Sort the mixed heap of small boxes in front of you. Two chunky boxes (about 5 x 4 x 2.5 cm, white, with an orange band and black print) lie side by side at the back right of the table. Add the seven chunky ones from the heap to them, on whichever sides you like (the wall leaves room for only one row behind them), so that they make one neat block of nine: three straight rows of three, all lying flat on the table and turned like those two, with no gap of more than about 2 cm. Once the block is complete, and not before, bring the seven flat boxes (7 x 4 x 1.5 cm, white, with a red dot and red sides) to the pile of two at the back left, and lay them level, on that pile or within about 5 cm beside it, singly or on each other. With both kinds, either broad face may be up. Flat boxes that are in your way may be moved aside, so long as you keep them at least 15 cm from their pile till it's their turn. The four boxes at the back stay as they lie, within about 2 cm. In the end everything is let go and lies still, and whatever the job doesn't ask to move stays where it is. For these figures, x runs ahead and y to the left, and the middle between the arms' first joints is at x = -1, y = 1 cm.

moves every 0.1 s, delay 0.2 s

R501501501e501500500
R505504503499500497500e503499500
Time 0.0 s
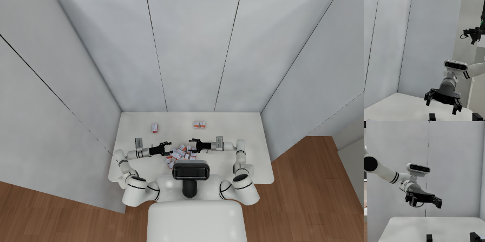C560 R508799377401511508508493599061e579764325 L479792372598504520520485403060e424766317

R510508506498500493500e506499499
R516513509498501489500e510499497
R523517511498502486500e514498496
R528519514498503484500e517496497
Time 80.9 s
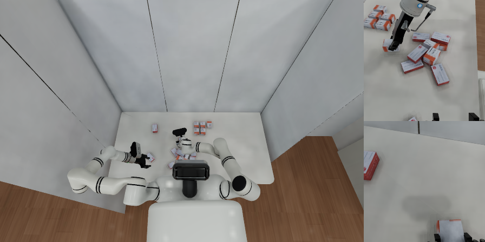C560 R494836403488587548597499525038e552742347 L440810353553584511520500402049e383713300

R526490512500503500490
R535488516500505500490
R535490515500505500490
R535493515500505500490
R535494515500505500490
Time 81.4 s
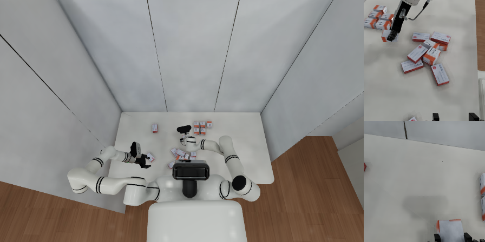C560 R504832407490587549598500520038e559740349 L440810353553584511520500402049e383713300

R535496515500505500490
R535497515500505500490
R534498514500504500490
R533499514500504500490
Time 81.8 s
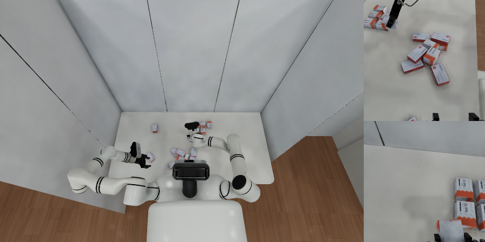C560 R518830412494587549599499514038e568738350 L440810353553584511520500402049e383713300

R534500514500504500490
R534501514500504500490
R535502515500505500490
R535503515500505501490
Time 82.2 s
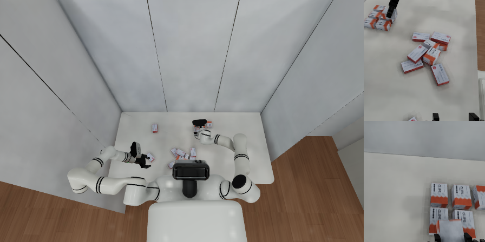C560 R532830417496587550600499509038e576737349 L440810353553584511520500402049e383713300

R533503514500505501490
R531508512500506500490
R525512511500505500490
R520513508500504500490
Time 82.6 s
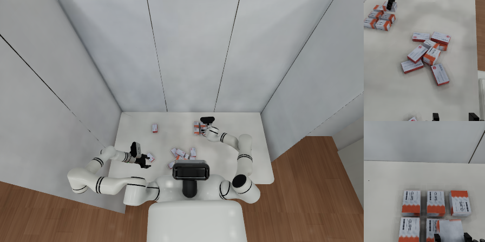C560 R545831422499587550600499502038e581737348 L440810353553584511520500402049e383713300

R512509504
R504511501
R500513500
R499513498
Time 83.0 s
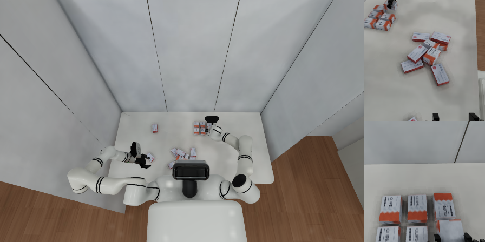C560 R551836425501586550600499499038e581739347 L440810353553584511520500402049e383713300

R499510498
R500509499
R499508499
R499508499
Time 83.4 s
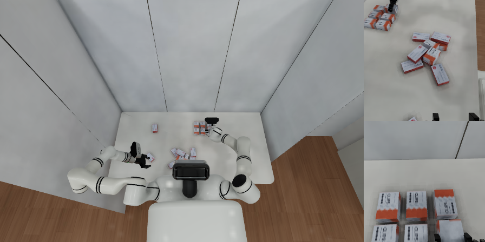C560 R551840425501587550600499499038e579741347 L440810353553584511520500402049e383713300

R499508499
R500507499
R499504499
R500502499
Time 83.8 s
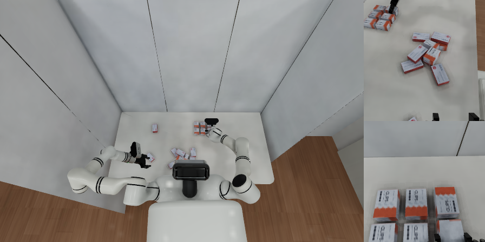C560 R551842425501586550600499499038e578743346 L440810353553584511520500402049e383713300

hold
hold
R500501500500500500514
R500501500500500500509
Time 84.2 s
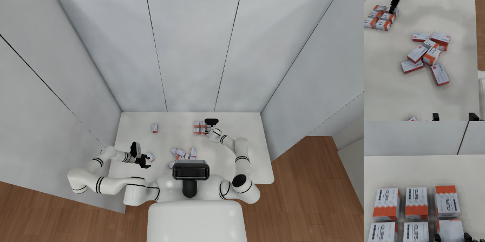C560 R551843424501587550600499499038e577743346 L440810353553584511520500402049e383713300

R500501500500500500507
hold
hold
hold
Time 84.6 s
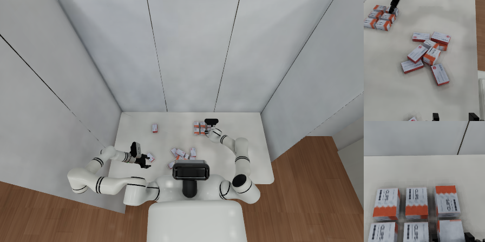C560 R551843425501587550600499499045e578743346 L440810353553584511520500402049e383713300

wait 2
R500496500
R500491500
R501488501
R502487502
R500486497500496500500 L514500501498493501500
R499485493501493501500 L529500501497485503500
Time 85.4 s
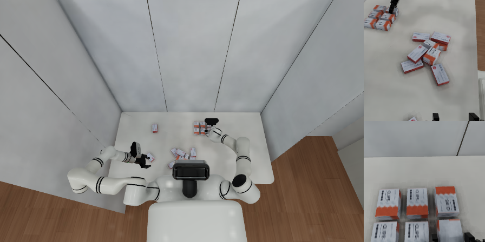C560 R551840424501587550600500499045e580741346 L440810353553584511520500402049e383712300

R503491495500496500500 L522500501499492502500
R505490490500492499500 L521500502500494503500
R499484482501486500500 L528502502497487504500
R502487487501491500500 L526499502500493502500
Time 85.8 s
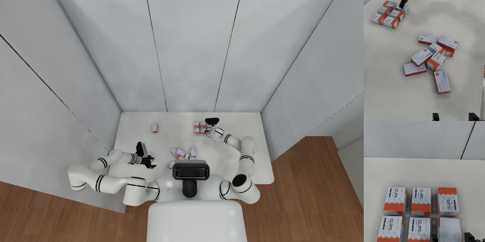C560 R549835420495587550600500510045e587738345 L449811353547587516539496408049e384708304

R505489487501491500500 L525499505501494503500
R500488479501487500500 L530503502498488503500
R502491482500490500500 L530501502500493503500
R503490482501490500500 L531502504500492503500e509542521
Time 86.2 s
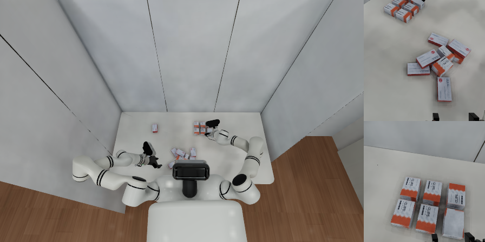C560 R547830412485586549596501527045e596734342 L460811352541589520554493416049e387710313

R499486476501488501500 L534504502498489504500
R501489479501490500500 L530503501499492503500
R501488479501490500500 L528502501499492502500
R498486472501487500500 L529504501497488503500
